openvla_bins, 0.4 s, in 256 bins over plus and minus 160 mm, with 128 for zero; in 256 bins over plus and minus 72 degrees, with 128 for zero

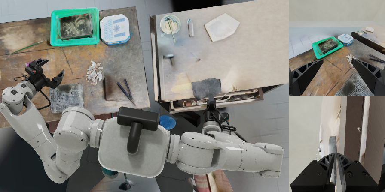R 310 4 1710, 9 -81 58, 11 59 80, 6. L -388 -127 1549, 45 -58 68, 84 52 -11, 90. Camera 1691, 0 -16 -99

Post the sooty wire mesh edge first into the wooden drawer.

126 126 124 127 128 126 0 128 128 128 128 128 128 255
